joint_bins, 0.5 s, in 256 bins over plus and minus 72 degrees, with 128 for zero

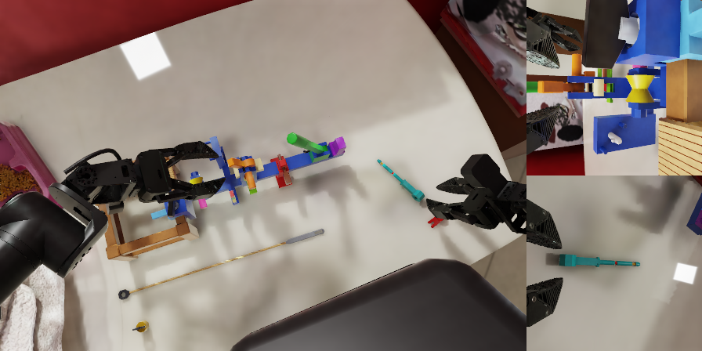R joints 28 -94 43 -114 -63 -5 -13, 200 -399 68, 39 18 -90, 49 -87 3, 36. L joints -59 55 -93 -93 -137 7 38, 387 42 198, -2 -86 -51, 100 -2 0, 47. Camera 168 29 942, 23 -8 -97, -33 -94 0

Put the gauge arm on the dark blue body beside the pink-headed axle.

129 133 129 132 127 124 128 94 128 128 128 128 128 128 128 130
